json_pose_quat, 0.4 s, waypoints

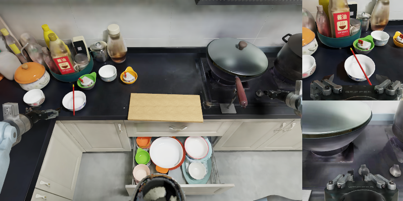R 612 -612 113, 74 1 -67, 2 -100 0, 19. L 477 492 167, 79 -7 -61, -9 -100 0, 99. Camera 2 18 891, 58 0 -82, 0 -100 0
{"right": {"position": [0.612, -0.612, 0.113], "rotation": [0.003, -0.913, -0.009, -0.408], "gripper": 0.019}, "left": {"position": [0.477, 0.492, 0.167], "rotation": [0.020, 0.897, -0.039, 0.439], "gripper": 0.099}}

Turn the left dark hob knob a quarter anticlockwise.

{"right": {"position": [0.602, -0.620, 0.076], "rotation": [0.011, -0.921, -0.024, -0.389], "gripper": 0.018}, "left": {"gripper": 0.100}}
